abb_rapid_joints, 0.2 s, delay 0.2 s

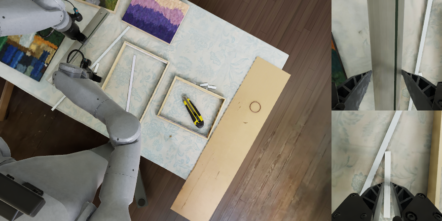R joints -31 -109 -8 -57 133 13 -68, 352 240 14, 26 11 -96, 17 -98 -7, 9. L joints -21 -58 76 -71 -135 45 -8, 457 344 77, 0 -2 -100, -13 -99 2, 54. Camera 323 -180 960, 5 2 -100, 48 -87 0
T_ROB_R: MoveAbsJ [-31.1,-108.6,-7.8,-57.1,133.3,12.9,-67.9], vmax, fine, tool0;
T_ROB_R: g_MoveTo 9.2;
T_ROB_L: MoveAbsJ [-21.2,-57.6,76.4,-70.8,-134.8,44.5,-8.1], vmax, fine, tool0;
T_ROB_L: g_MoveTo 54.4;

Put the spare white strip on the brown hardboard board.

T_ROB_R: MoveAbsJ [-27.3,-101.5,-3.9,-71.3,136.5,10.2,-75.6], vmax, fine, tool0;
T_ROB_R: g_MoveTo 0.0;
T_ROB_L: g_MoveTo 13.1;
